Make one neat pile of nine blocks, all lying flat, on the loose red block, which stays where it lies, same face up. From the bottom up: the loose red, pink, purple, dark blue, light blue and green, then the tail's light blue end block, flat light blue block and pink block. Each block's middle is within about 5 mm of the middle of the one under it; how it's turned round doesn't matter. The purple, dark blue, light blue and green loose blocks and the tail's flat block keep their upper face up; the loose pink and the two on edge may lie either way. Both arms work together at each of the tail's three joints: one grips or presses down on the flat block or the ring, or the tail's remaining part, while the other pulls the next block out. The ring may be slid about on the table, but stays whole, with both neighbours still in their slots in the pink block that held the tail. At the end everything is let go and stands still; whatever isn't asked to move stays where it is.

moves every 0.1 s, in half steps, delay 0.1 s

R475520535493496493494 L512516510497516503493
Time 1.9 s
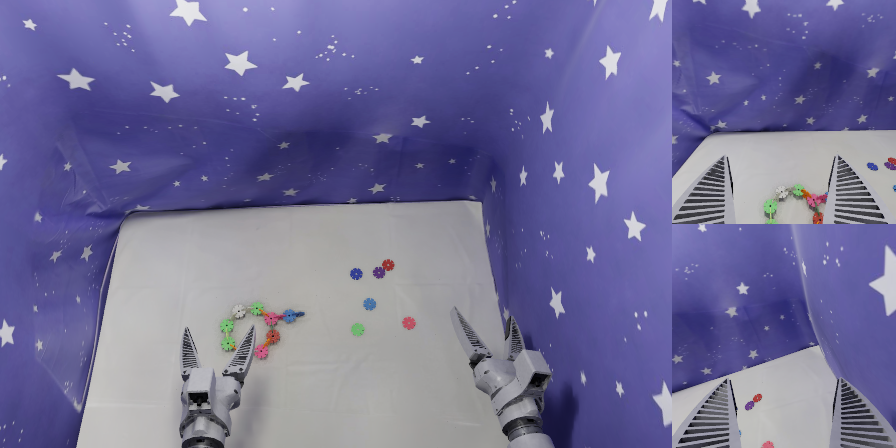C561 R578761342495537593595532493119e552721186 L446758337498538593600501502119e465714176

R450540569486494485494 L523532519494530505493
R432540591486490483490e553634598 L532538528494538505489e393558532
R433536595488490484494e543630622 L533536529496538504494e384552540
R433538595486490483491 L534538528494540505490
R437536597488490481494 L533538527494540505493
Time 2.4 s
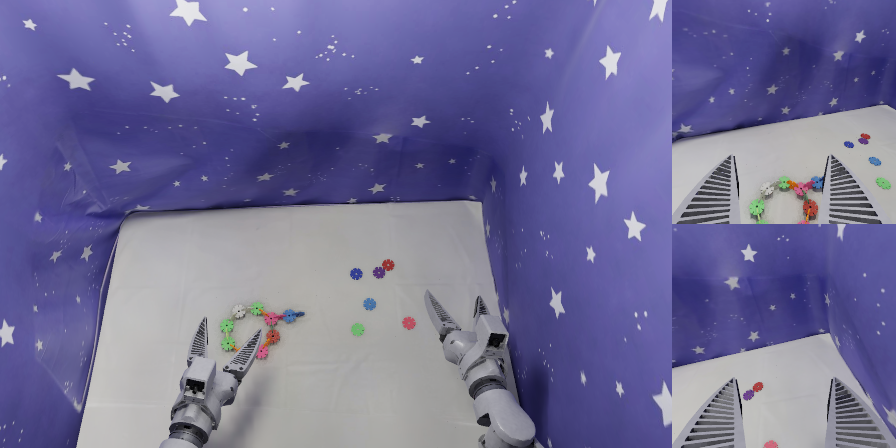C561 R565773358495549587598520494105e559742204 L451767341521543588597505475104e447724182

R439536598488490481490 L532536528494540505489
R440538597486492483494 L529538528494538505494
R440538597486492483491 L527538529494538508490
R439536598486492483494 L526536528494538508493
R439538596485492481490 L526536528496538507489
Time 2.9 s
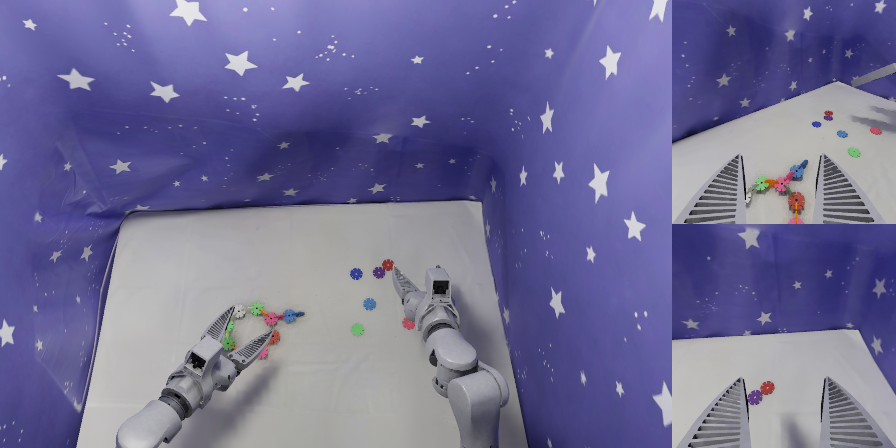C561 R549785379497561579600505501089e555756239 L459777347546549574583506444087e425732199

R436536596485492481494 L527536529494540505493
R435538594484490482490 L526534528494540505490
R446536594485490481494e504478644 L523532530496538507494
R459530591487492480490 L523534530496538507490
R451526579485492481494 L522532532496538507493
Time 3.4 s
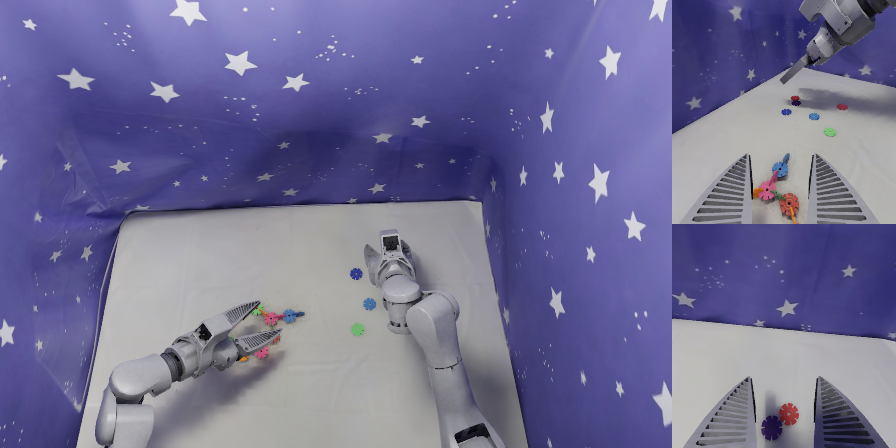C561 R534797400501572569599491508072e554755271 L467788351566556551559505419070e408733223

R457520565485492481490 L517530533497538508489e445464623
R466512557486490483494 L516528534497536508493e452456627
R476504539485482484494 L509530536497536508490
R489498529482474484500 L511526539498538507494
R520492530484474480495 L509522541498536507490e501472633
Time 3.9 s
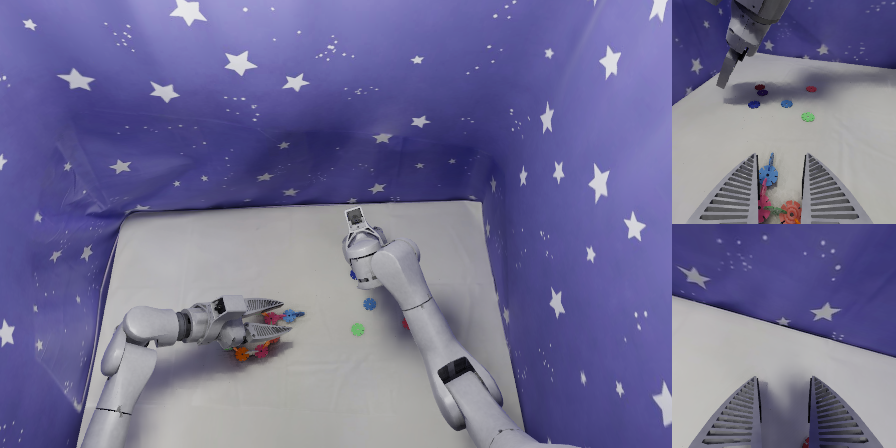C561 R522804411503582557595480524059e553743296 L475799355576561522528500404052e399727252

R527488529484474480500 L506516541500534506493e509468629
R528484521484472480495 L494512541503518506500
R529478519484472482500 L499512537506504503500
R532472517484472482495 L505526514
R528470509484472482500 L503532506e499486523
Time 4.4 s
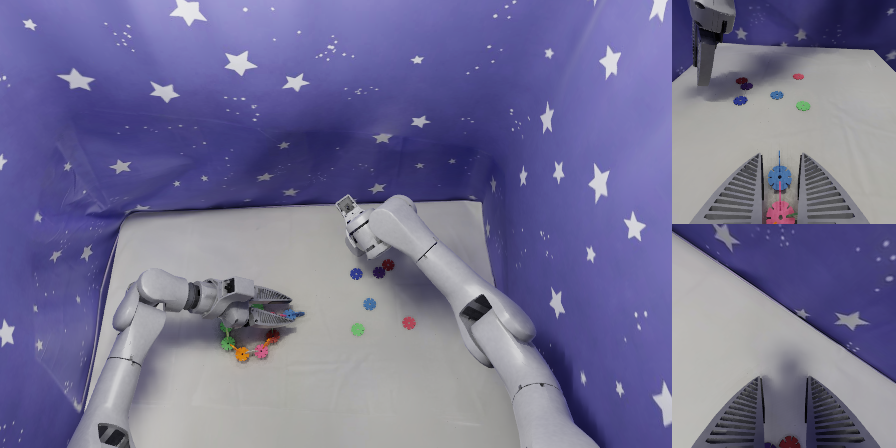C561 R524806411503590543581473553051e566727317 L477806361576564507510500400043e401724274

R528464507483472485495 L501518504e492474521
R527462502483472485500 L485500511
R528462504485472484495 L494494508
R521464499485470484500 L500498503
R514464500483470485495e485412525 Le491476514
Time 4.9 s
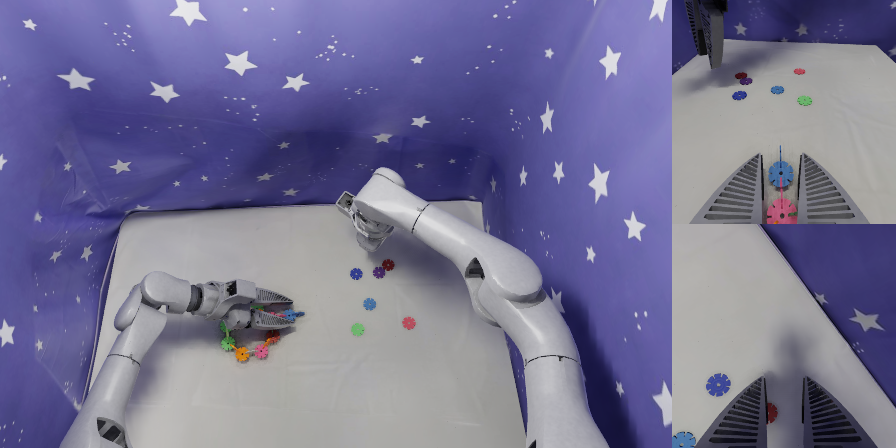C561 R530803407507596526559475576042e569706328 L477809361576565508510500400043e400722277

R511466500485470487500e477418519 Le491472517
R505458509486470488495 L490494510
R507466502485468487500
R497476503492480491500 L503504494
R493484507499492499500 L500502494e495486510
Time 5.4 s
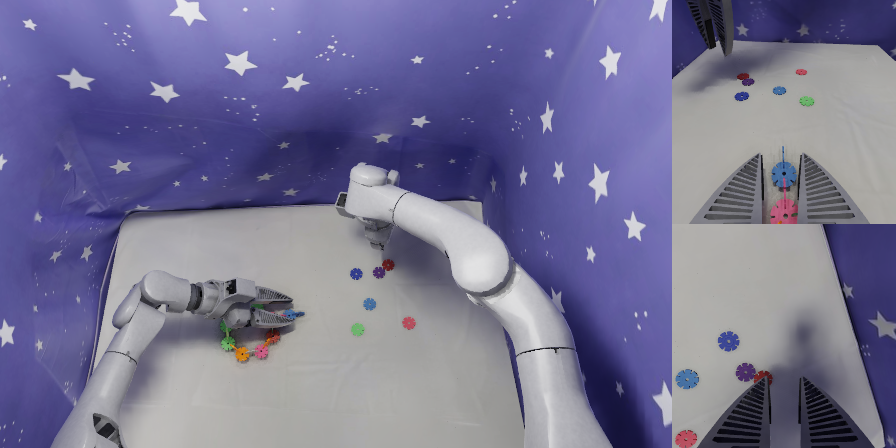C561 R534799403514598513535483592035e565693331 L477809362576565508510501401043e399719278

R500494506 L501500499e495486510
R505496506 L497498506
R504498504
R504498504
R503498503
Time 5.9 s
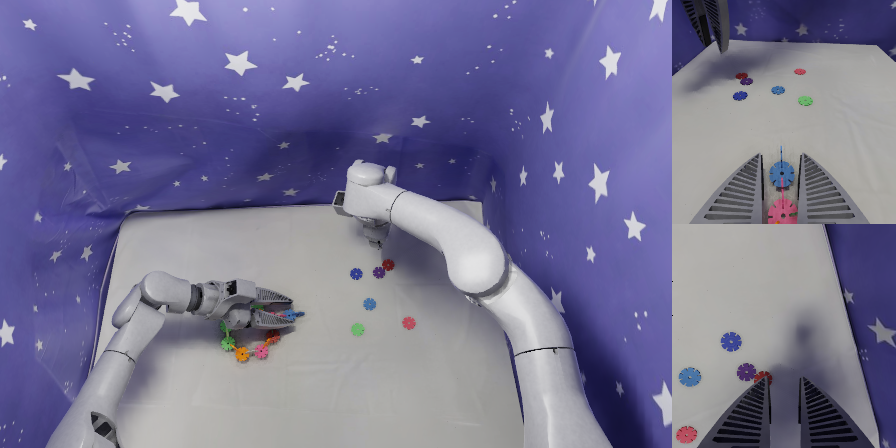C561 R534798404514598513534483593035e564692331 L477809361576564508510500400043e399718279

hold
hold
hold
R500500503501498499500e500498500
R499502501501490499500e508490503
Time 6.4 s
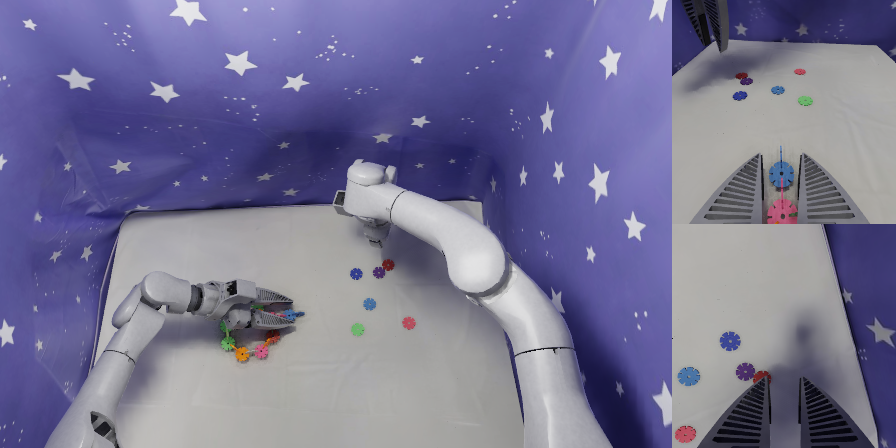C561 R534798404514598513533483593035e564691331 L477809361576564508510500400043e398717279

R493506496501482499500e521478505
R493510487501476499500e531464507
R497516476500472500500e539454507
R506522459497470503500e549446506
R516530435494472503500e555440503
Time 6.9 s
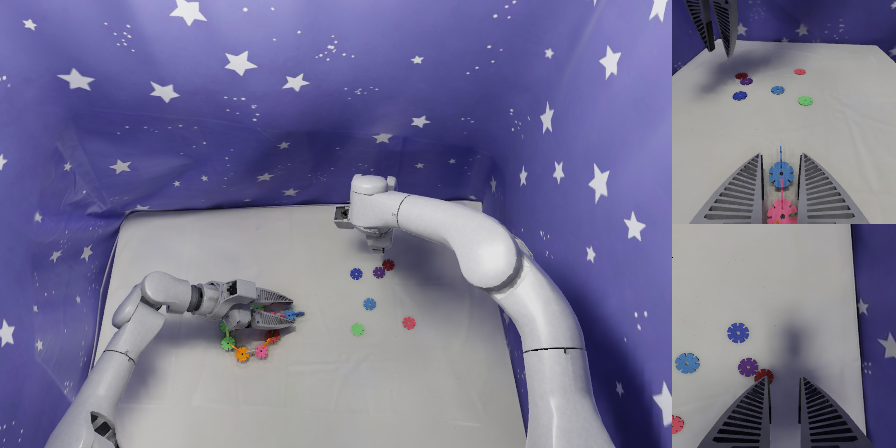C561 R534801400513598516515482597035e570684332 L477809361576564508510500400043e398717279

R527532415491478505500e555436498
R533532395487484507500e557434493
R538528385487490509500e553436489
R538524380485498511500e551440485
R535514385485504511500e546448485
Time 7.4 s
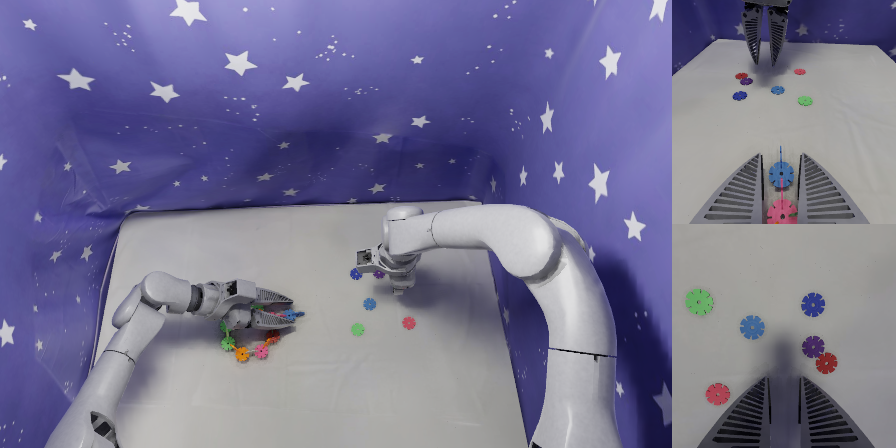C561 R543811375506599508500492600035e584670331 L477809361576564508510500400043e398717279

R527508400488506511500e539456483
R518502423491506508500e529466487
R509498454496506504500e517480492
R502498482e507490496
R500500494
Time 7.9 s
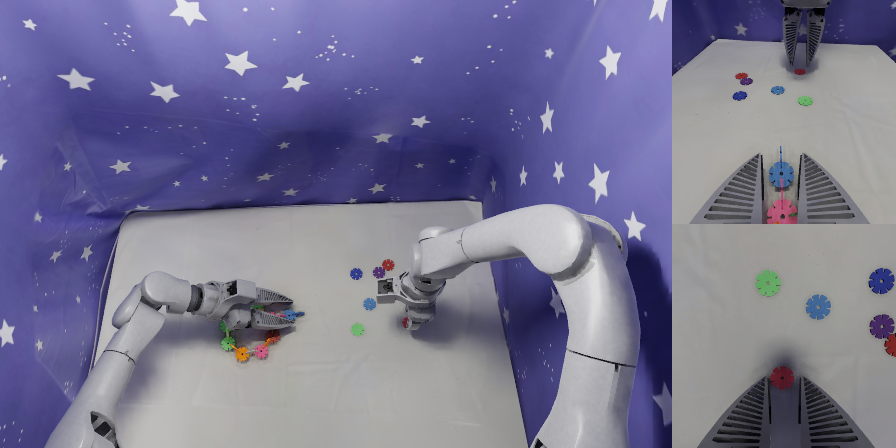C561 R549813356500600500504500600035e591661328 L477809361576564508510500400043e398717279

hold
hold
hold
R501506499
R501514499
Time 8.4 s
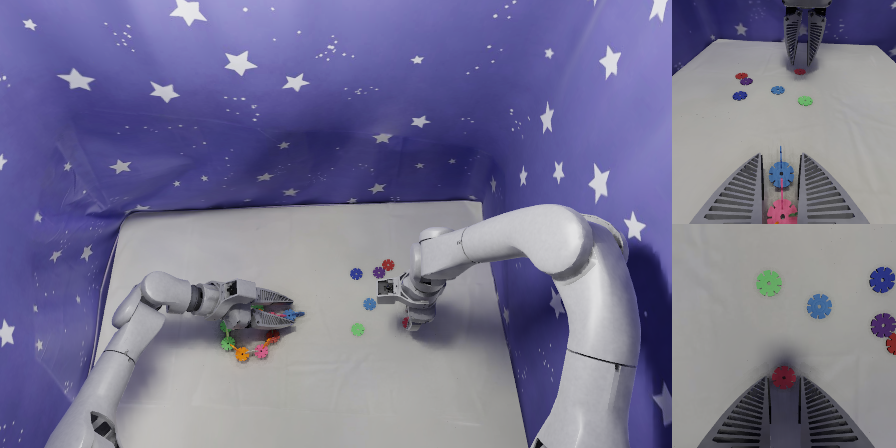C561 R549813356500600500505500600035e591661328 L477809361576564508510500400043e398717279

R501520499
R500520497
R501514499
R500512500
R500514500
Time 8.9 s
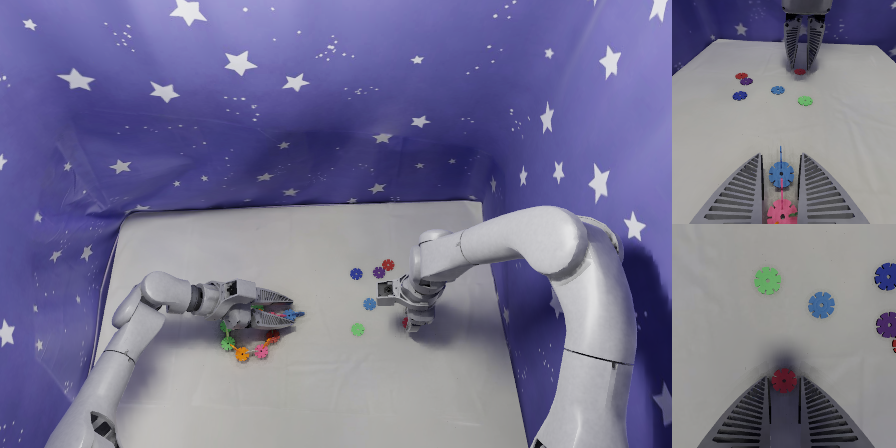C561 R549815356500600500505500600035e591663329 L477809361576564508510500400043e398717279

R500514500
R501510499
R503508500
R501508501
R501510501
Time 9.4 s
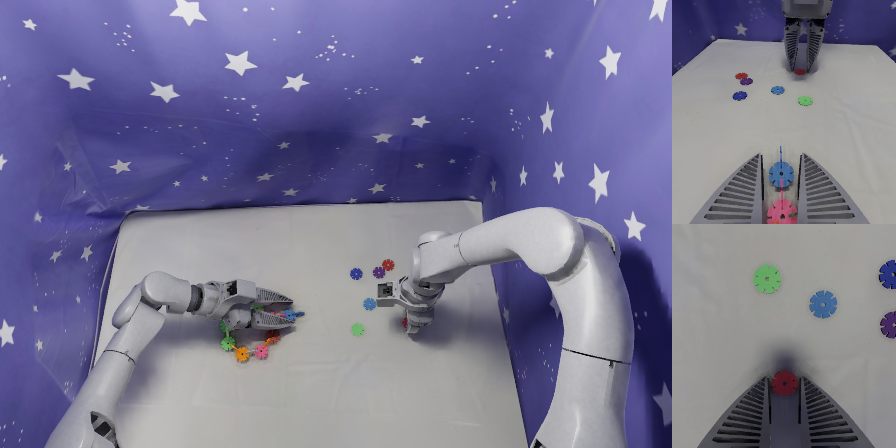C561 R549817356500600500506500600035e591665329 L477809361576564508510500400043e398717279

R501510501
R501508501
R501504501
R503504500
R503504500
R501504501
R501504501
R503504500
R503504500
R501504501
R501504501
R503504500
R503504500
R501504501
R501504501
R503504500
R503504500500498500495
R501504501500498500495
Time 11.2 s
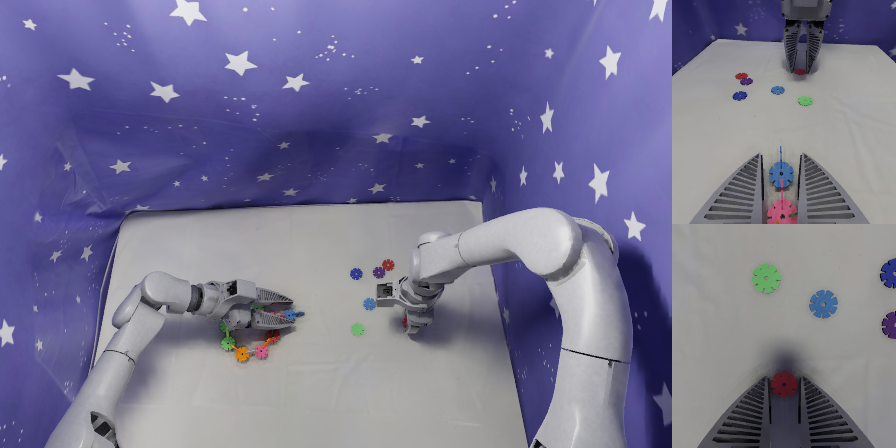C561 R549818356500600500506500600035e591665329 L477809361576564508510500400043e398717279

R503502500500498500495
R503500503500498500495
R503500503500498500495
R503500500500500500495
R503488503500500500509
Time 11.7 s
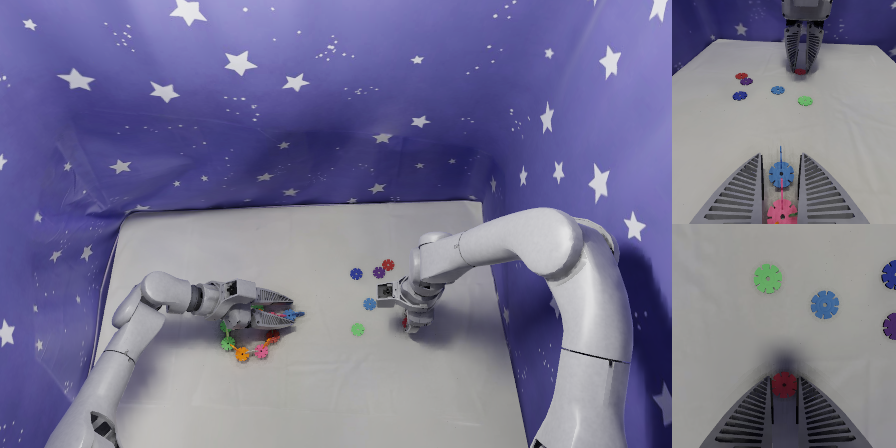C561 R549818356500600500505501600029e591665329 L477809361576564508510500400043e398717279

R501474504
R496474528
R491480552
R483488576
R478494579
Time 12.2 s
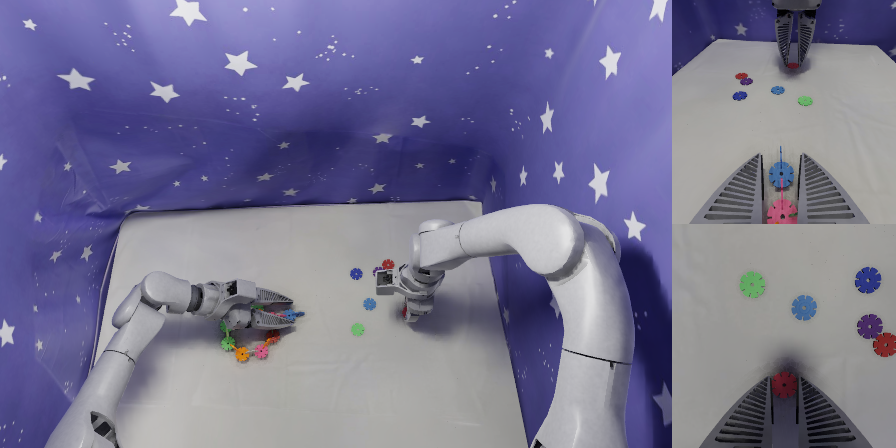C561 R548813363500600500506501600029e589664329 L477809361576564508510500400043e398717279

R476496580
R475496578
R473498577
R473498577
R474500574
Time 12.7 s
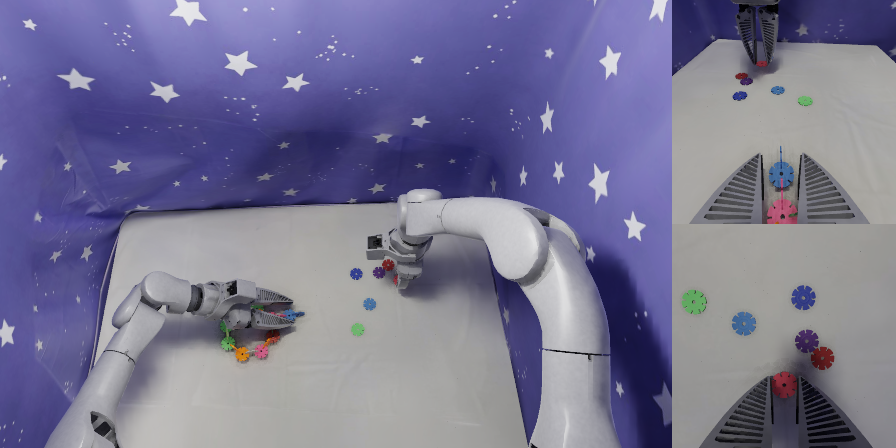C561 R544811383500600500506500600029e582671332 L477809361576564508510500400043e398717279

R474502571
R482512542
R491522514
R499518499
R502508496
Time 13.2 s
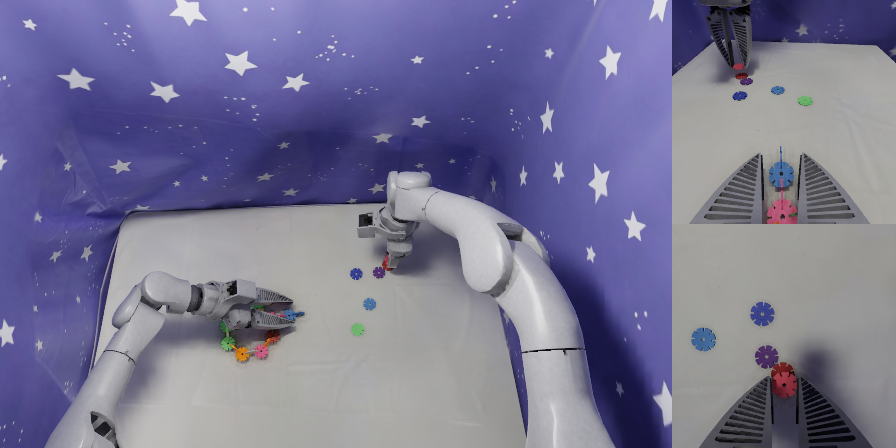C561 R540812396499600500505500600029e575682333 L477809361576564508510500400043e398717279

R503504497
R503504497
R503504497
R504504496
R503502497
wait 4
R497508500
R494512500
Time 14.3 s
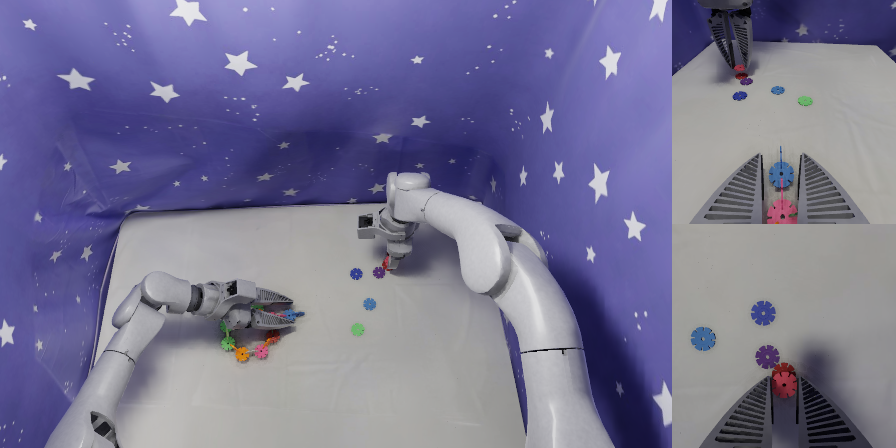C561 R540813395500600500505500600029e574683333 L477809361576564508510500400043e398717279

R494510500
R494508500
R496510501
R494510500
R494508500
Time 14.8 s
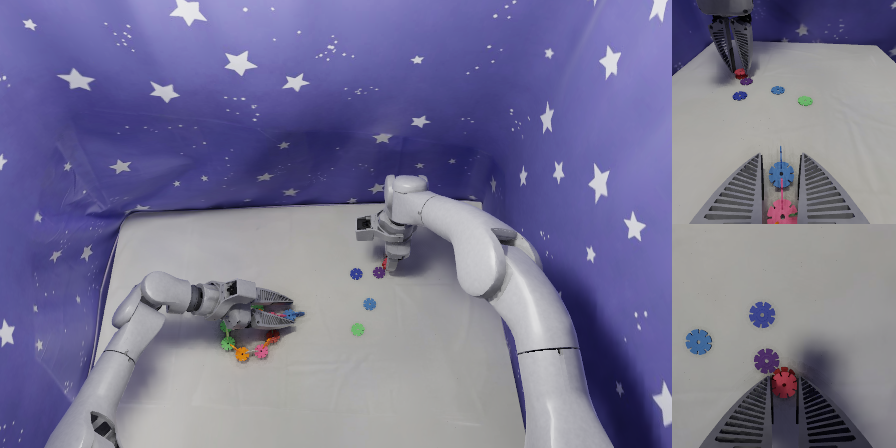C561 R540815395500600500505500600029e573686332 L477809361576564508510500400043e398717279

R497506500
R499506501
R499504501
hold
hold
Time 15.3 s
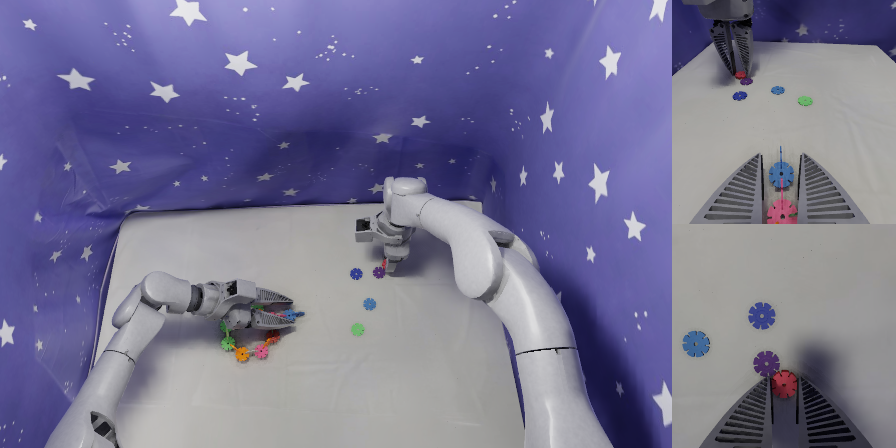C561 R539817395500600499505501600029e573687332 L477809361576564508510500400043e398717279

hold
R499500501500500500514
R499500501500500500506
hold
hold
hold
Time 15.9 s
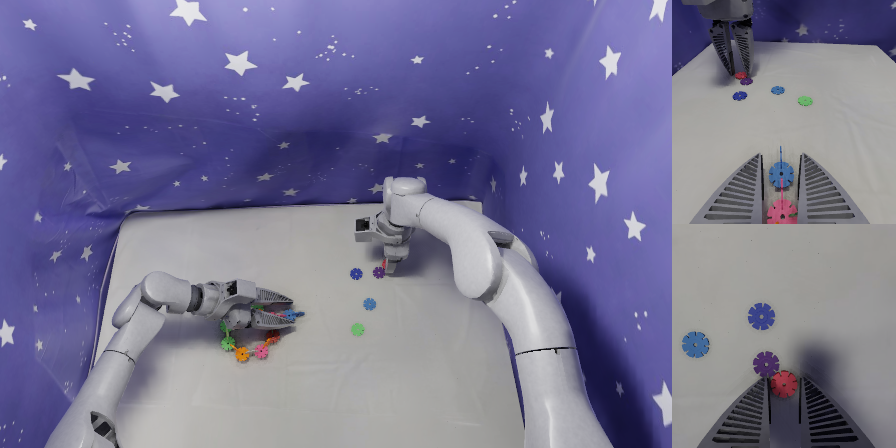C561 R539817395500600499505501600036e573687332 L477809361576564508510500400043e398717279

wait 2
R499490499
R497478497
R492476497503480500500
R485478495503462500500
R479482489501450501500
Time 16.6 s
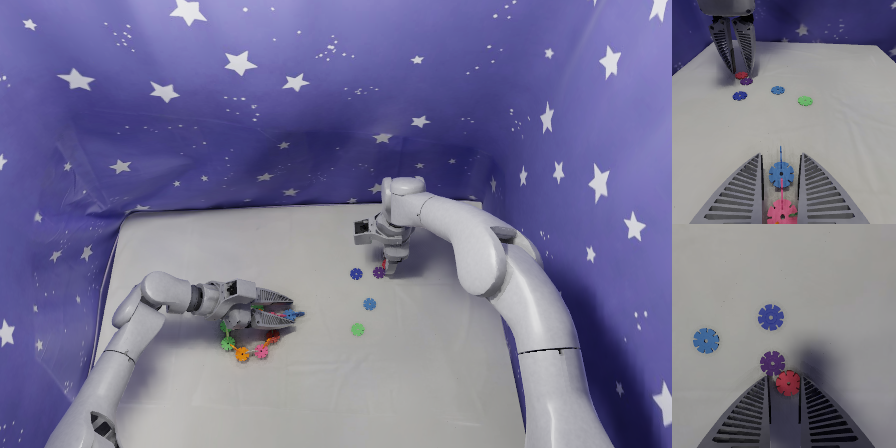C561 R538815394500600499495501600035e573684333 L477809361576564508510500400043e398717279

R475484485501448501500
R475488485501452501500
R478490491501454501500
R483500497501474501500
R487510498501492501500
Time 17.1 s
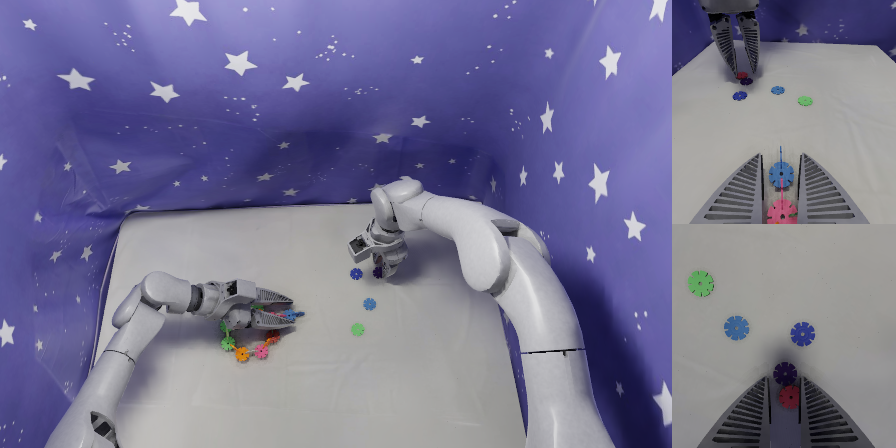C561 R534813390500600500456500590035e574678333 L477809361576564508510500400043e398717279

R496508501
R499504501e506512500
Re506510500
hold
hold
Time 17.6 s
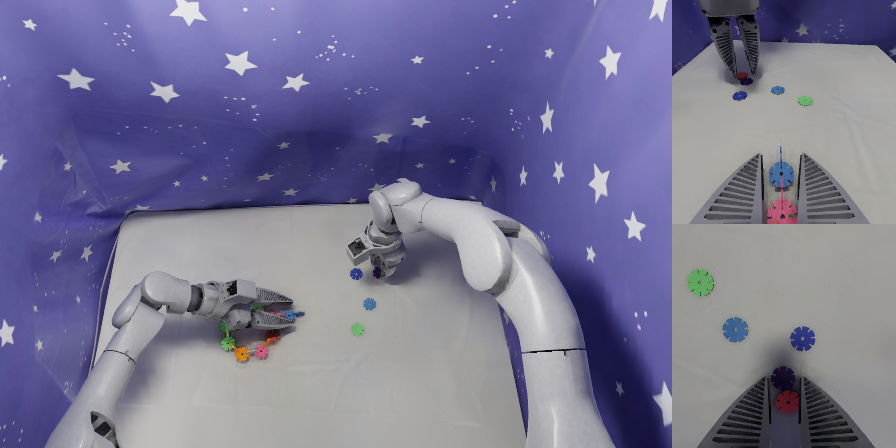C561 R533814390500600501454499589035e574679333 L477809361576564508510500400043e398717279

hold
hold
hold
hold
R499506501
R500514500
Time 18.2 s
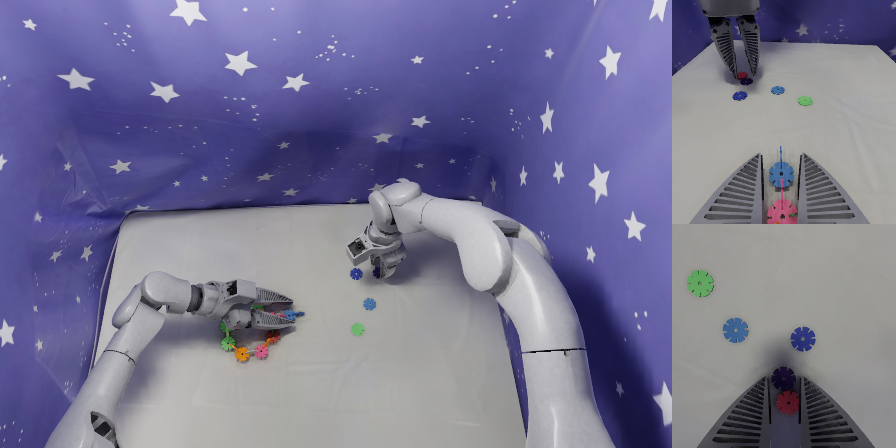C561 R533814390500600501454499589035e574679333 L477809361576564508510500400043e398717279

R500518500
R499518501
R498514504
R500508503
R500506503
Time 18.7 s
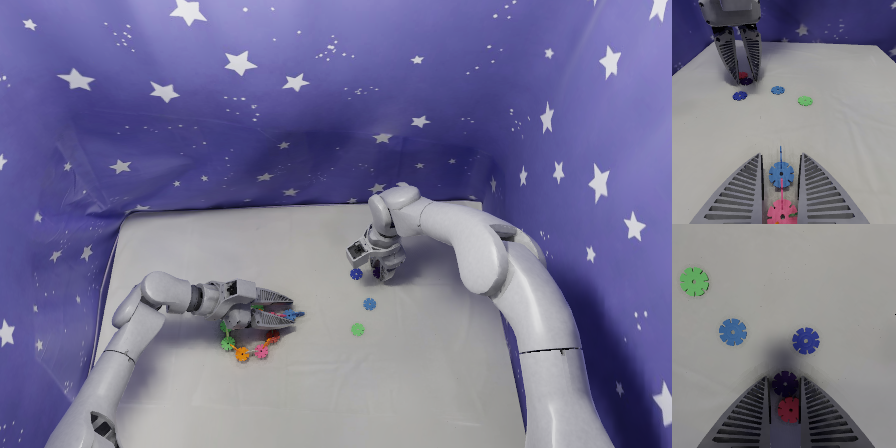C561 R533818389500600500455500589035e574682333 L477809361576564508510500400043e398717279

R498506504
R498504504
R500504503
R500504503500498500495
R498504504500498500495
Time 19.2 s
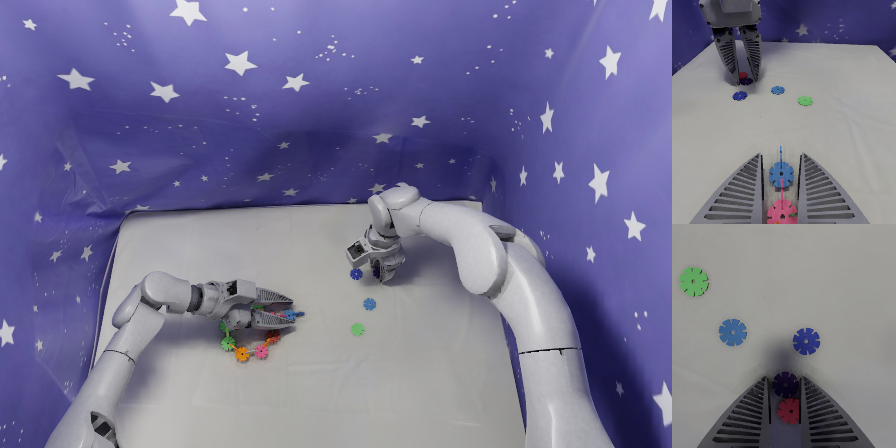C561 R533818390500600500455500589035e574683333 L477809361576564508510500400043e398717279

R500504503500498500495
R501502501500498500495
R500502500500498500495
R500502500500498500495
R500502500500500500495
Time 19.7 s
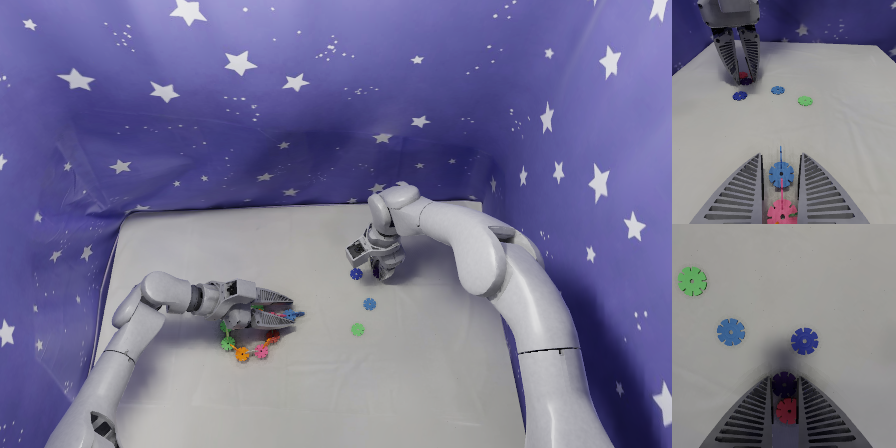C561 R533818390500600500455500589029e573683333 L477809361576564508510500400043e398717279

R500502500500500500509
R500490500
R500478500
R512468510500502500500
R522464523503508500500
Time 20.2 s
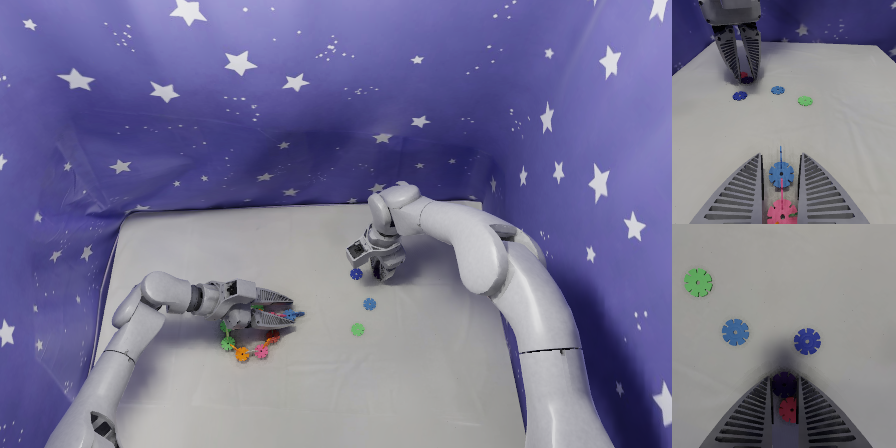C561 R533816389500600499454501589029e574682333 L477809361576564508510500400043e398717279

R532470531501512501500
R543476537501516501500
R529492528501510501500
R515510510
R506512500
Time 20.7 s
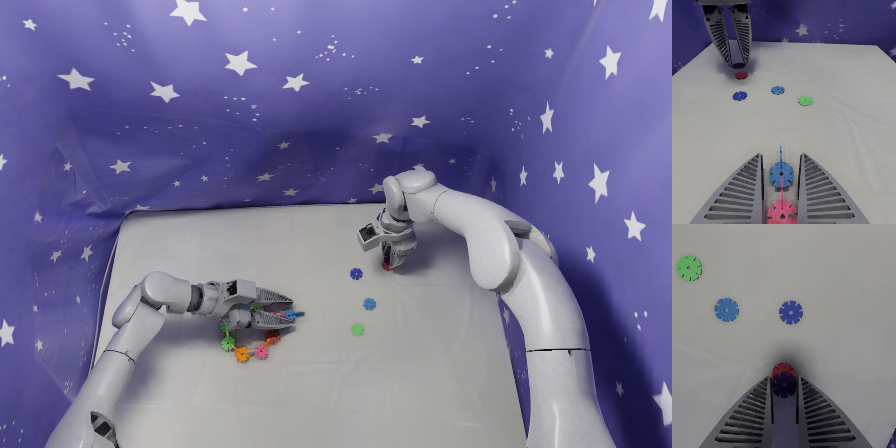C561 R540811396499600500462499593029e577681333 L477809361576564508510500400043e398717279

R504506499
R504502502
R504500502
R503500500
hold
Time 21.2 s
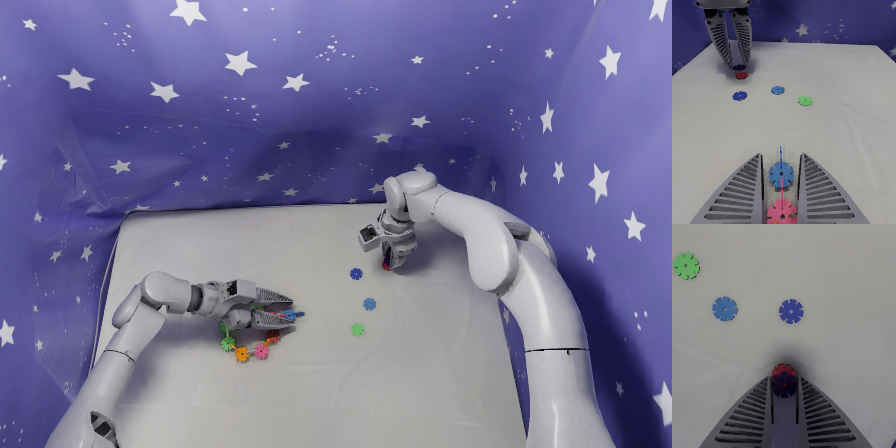C561 R540812396499600500462500593029e577682333 L477809361576564508510500400043e398717279

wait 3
R500506500
R497510500
R497510500
R496510498
R496512498
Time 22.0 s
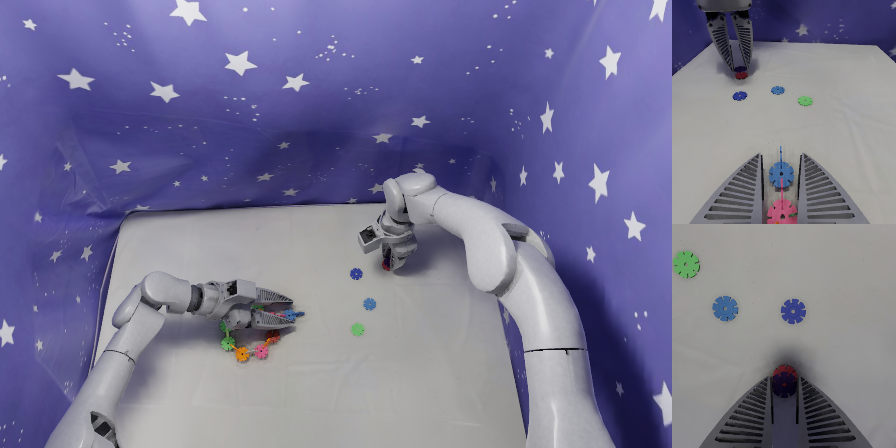C561 R540814395499600500462500592029e577683333 L477809361576564508510500400043e398717279

R496514501
R497510503
R499508501
R500508500
R500506500
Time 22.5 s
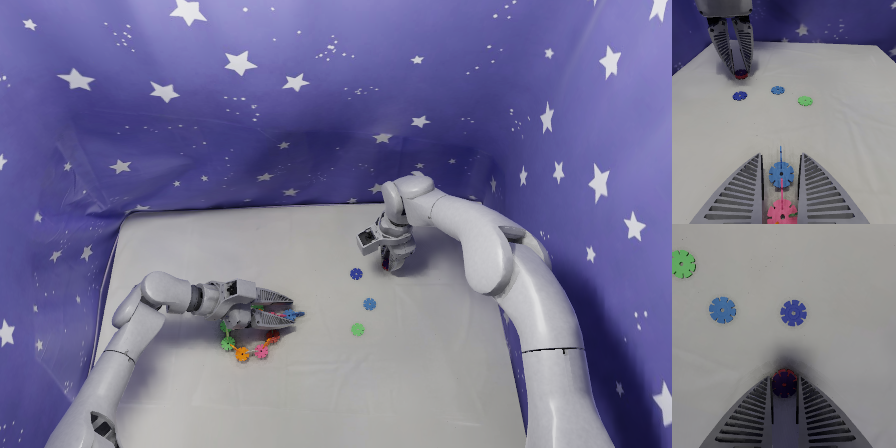C561 R539816395499600500462500592029e576685332 L477809361576564508510500400043e398717279

R499504501
hold
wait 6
R501500501500500500514
R501500501500500500506
hold
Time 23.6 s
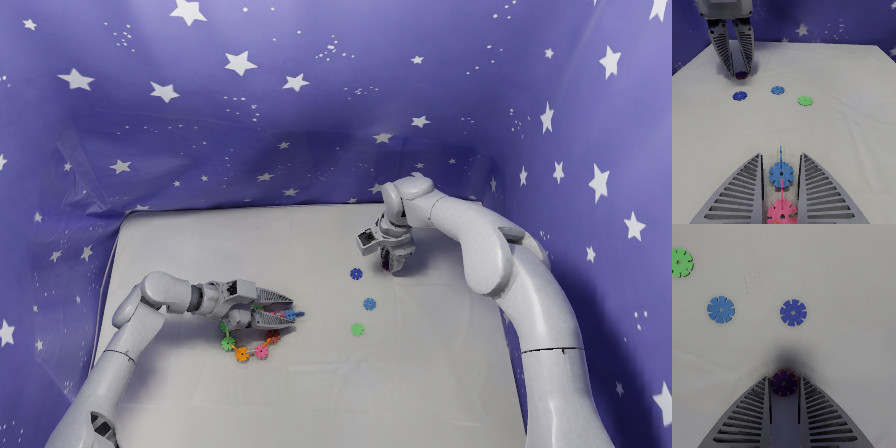C561 R539816395499600500462500593036e576685332 L477809361576564508510500400043e398717279

hold
hold
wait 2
R496488498
R492476497500502500500
R452474490500518500500
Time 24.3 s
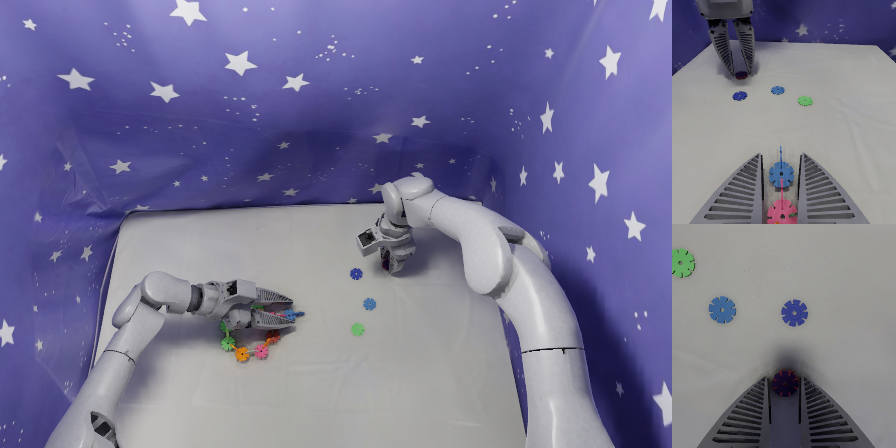C561 R539816395500600500462500592035e575685332 L477809361576564508510500400043e398717279

R416478483500532500500
R402486477501534499500
R405490477501534499500
R441506484501522499500
R476520492499508499500
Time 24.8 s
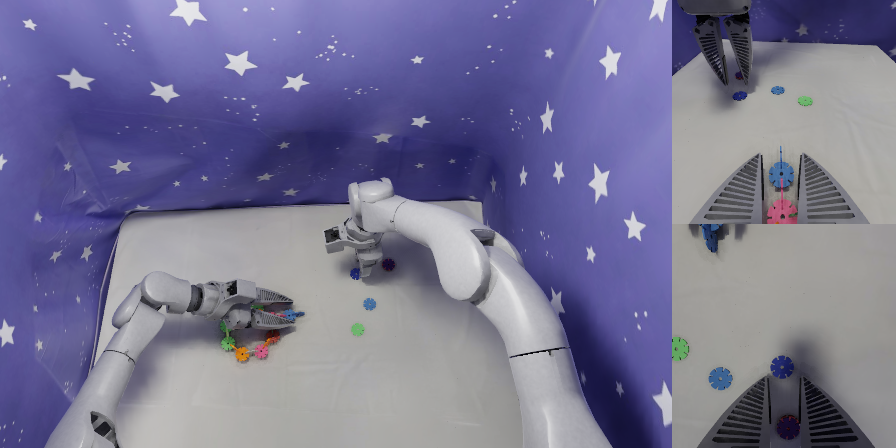C561 R520812390500600500485500599035e565684332 L477809361576564508510500400043e398717279

R493516496
R497508494
R501502499
hold
hold
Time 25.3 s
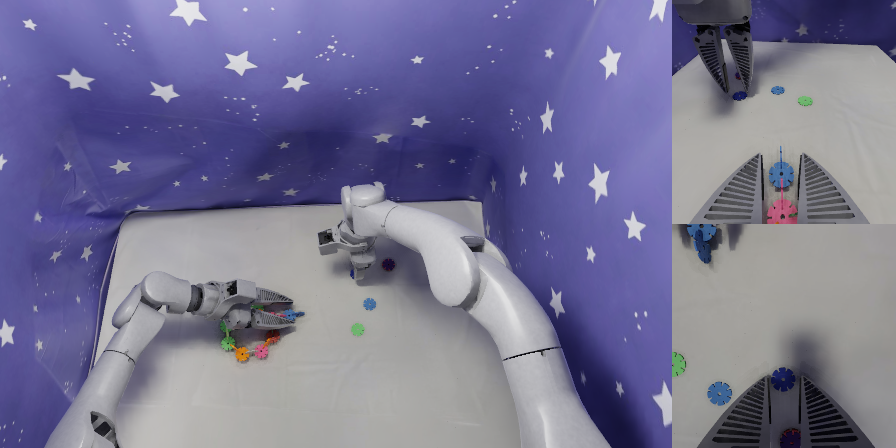C561 R518814390500600500488500599035e562688331 L477809361576564508510500400043e398717279

R501508499
R503514500
R503518500
R503520500
R501514499
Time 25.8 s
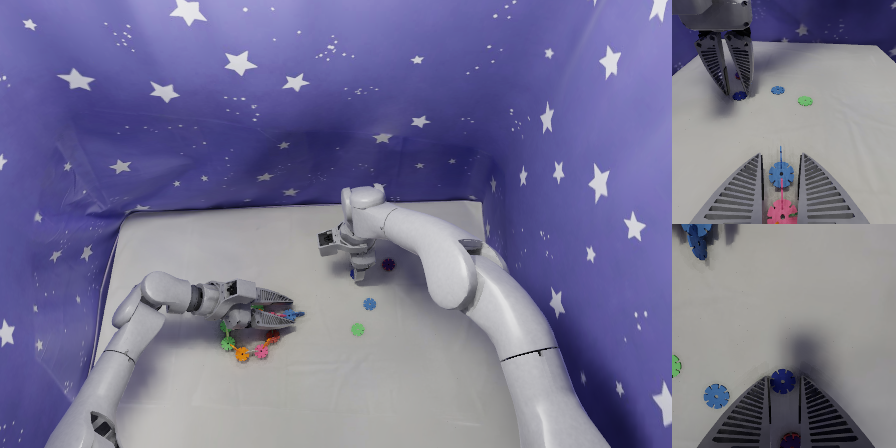C561 R518816390500600500488500599035e562690331 L477809361576564508510500400043e398717279

R501510499
R503508500
R503508500
R501504499
R501504499
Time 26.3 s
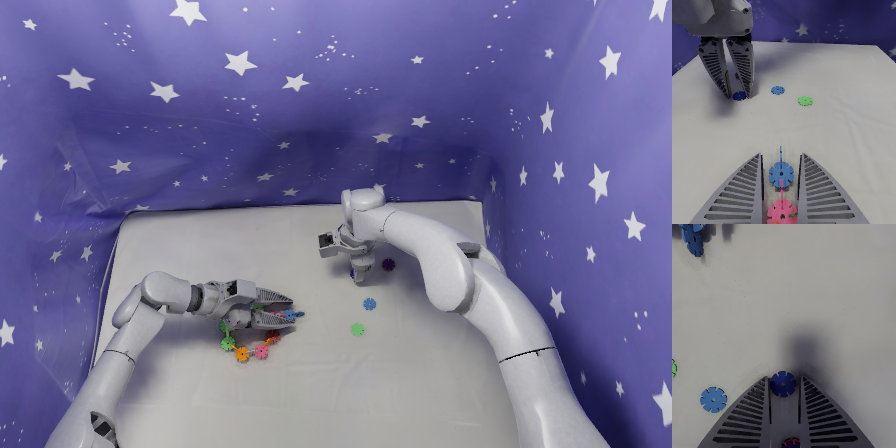C561 R518818390500600499488501599034e561692331 L477809361576564508510500400043e398717279

R501504499501498499495
R501504499501498499495
R503504497500500500495e508508500
R503500503501500501495e507512499
R504502496500502500495
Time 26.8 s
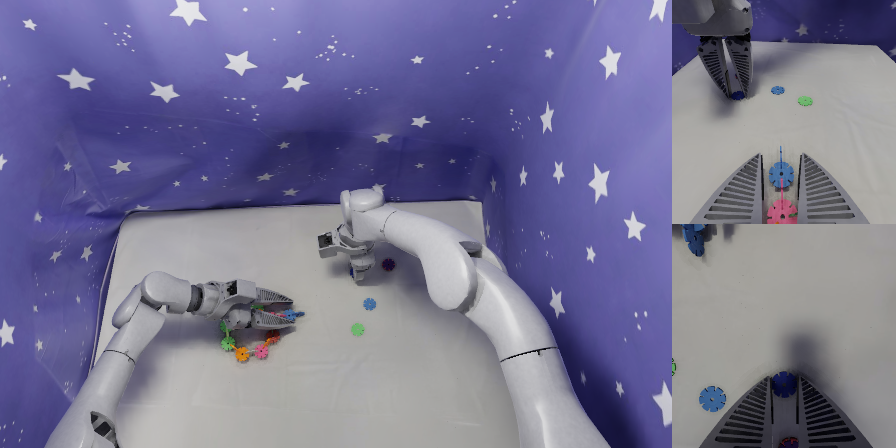C561 R518818390500600500486500599029e562692331 L477809361576564508510500400043e398717279

R503498500500502500495
R503484500500502500509
R504470502
R520464509
R536466515
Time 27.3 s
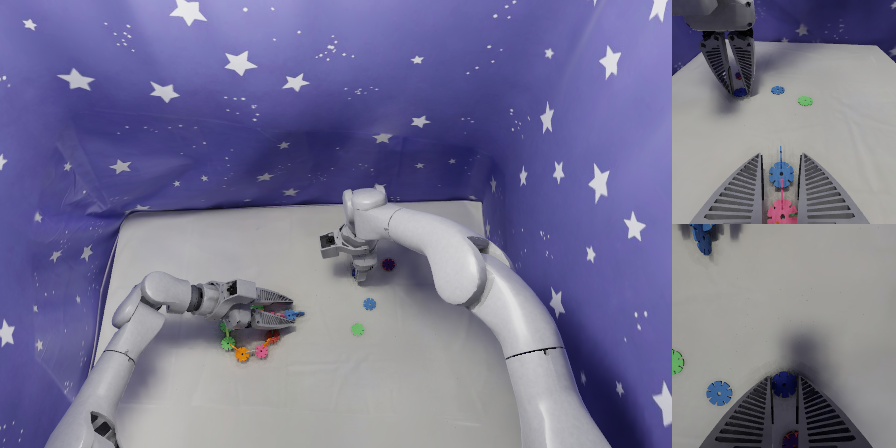C561 R520815389500600499487501599029e565690332 L477809361576564508510500400043e398717279

R559474522
R576480528
R584482531
R583484530
R555496517
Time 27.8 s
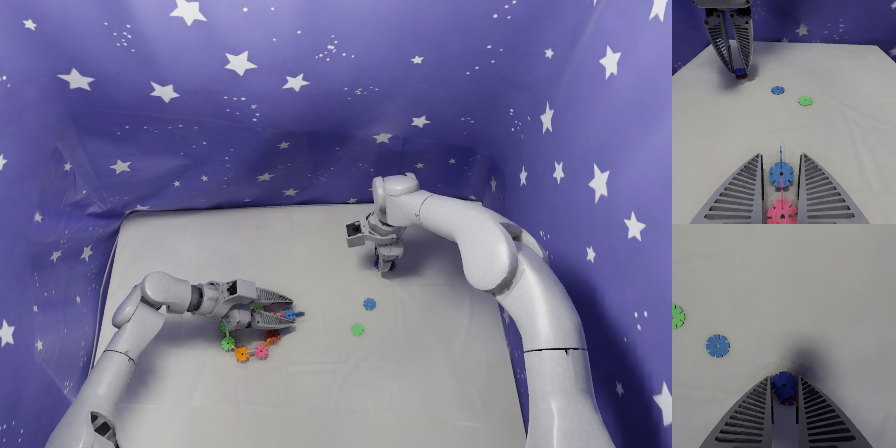C561 R535811394500600500487500599029e575683333 L477809361576564508510500400043e398717279

R525506509
R507506504
R504504502
hold
hold
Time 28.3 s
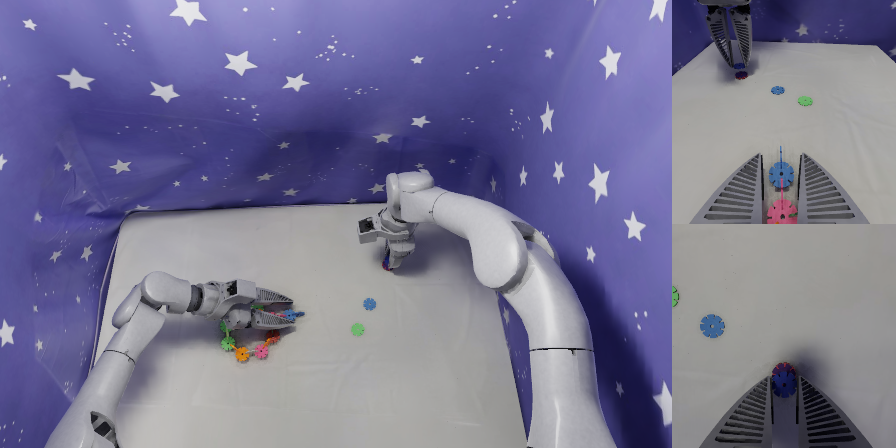C561 R540811395499600500488500599029e578683332 L477809361576564508510500400043e398717279

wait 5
R499508499
R496512498
R496512501
R494510503
R494510503
R493510501
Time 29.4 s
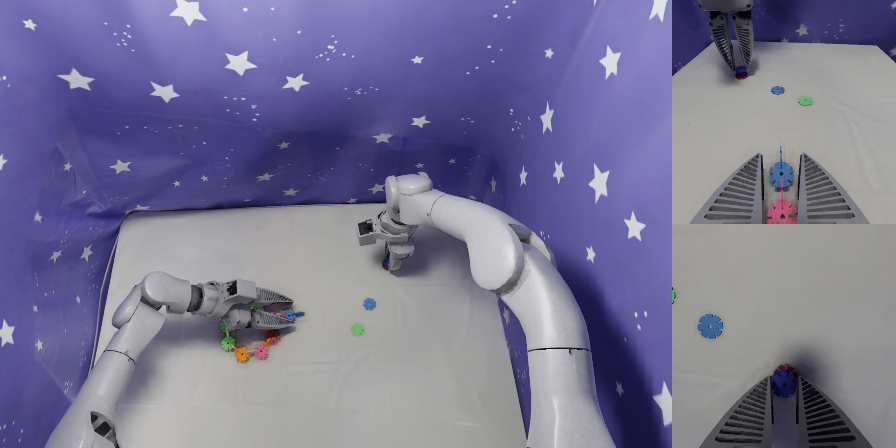C561 R540814395500600500488500599029e578685332 L477809361576564508510500400043e398717279

R494508500
R496508501
R497508503
R496504501
R496500501
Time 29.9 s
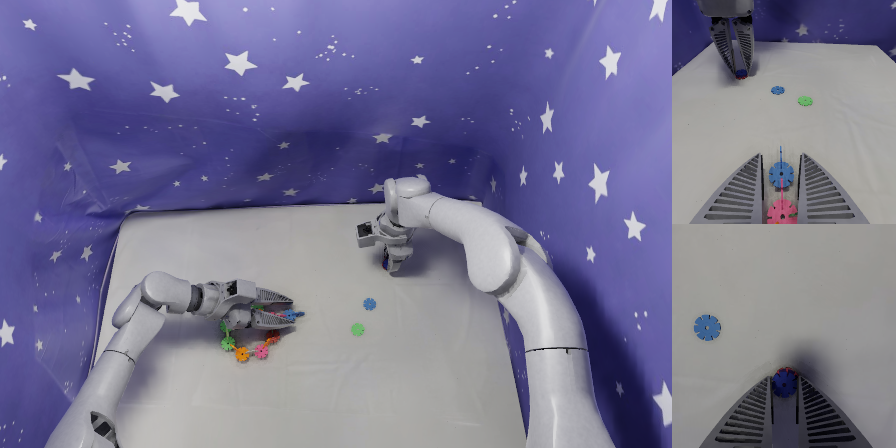C561 R540816395500600500488500599029e577687332 L477809361576564508510500400043e398717279

R497500503
R497500503
R497500503
R497500503
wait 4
R497498500500500500514
R497498500500500500506
hold
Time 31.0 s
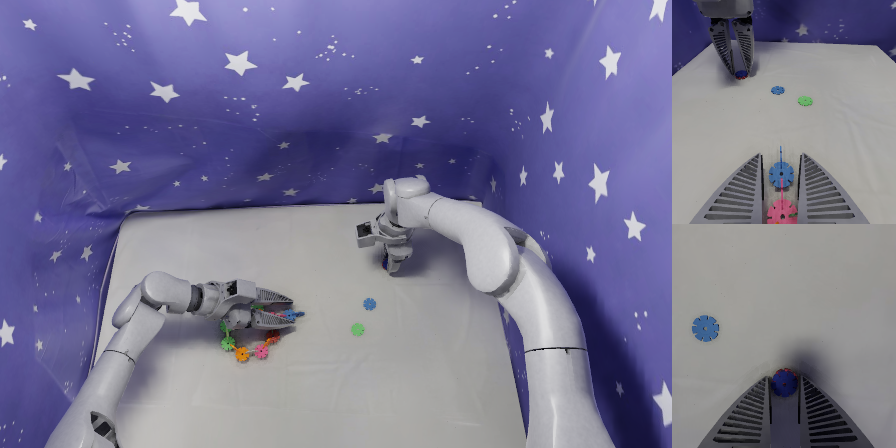C561 R539816395500600500488500599036e577687332 L477809361576564508510500400043e398717279

hold
hold
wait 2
R500488497
R499478496
R481478465
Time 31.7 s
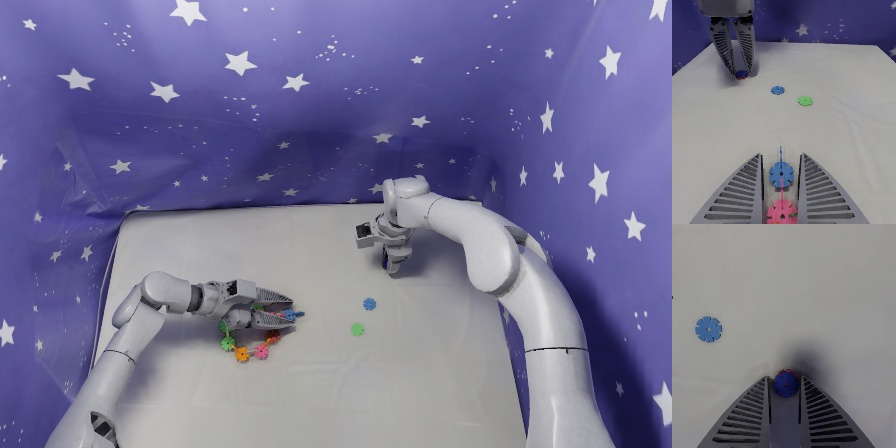C561 R539815394500600500487500599035e577686332 L477809361576564508510500400043e398717279

R464484435
R457488417
R459488415
R460492417
R462494421
